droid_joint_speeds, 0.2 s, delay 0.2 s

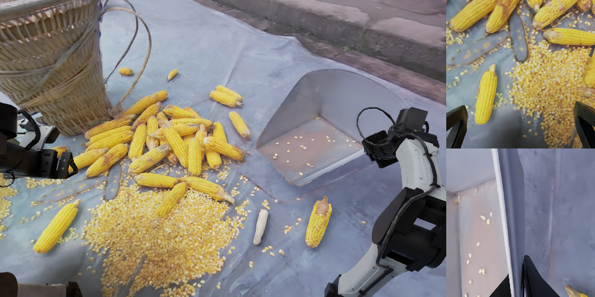R joints -28 101 95 -46 -11 43, 424 -544 229, 63 -13 -77, -74 -42 -53, 3. L joints 14 77 99 -84 6 12, 277 399 305, 47 1 -88, 1 -100 -1, 98. Camera -119 -35 798, 70 -2 -72, -1 -100 2

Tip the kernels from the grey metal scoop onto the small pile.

[0.09, -0.18, -0.14, 0.02, 0.05, 0.06, 1.00, 0.00, 0.00, 0.00, 0.00, 0.00, 0.00, 0.00]
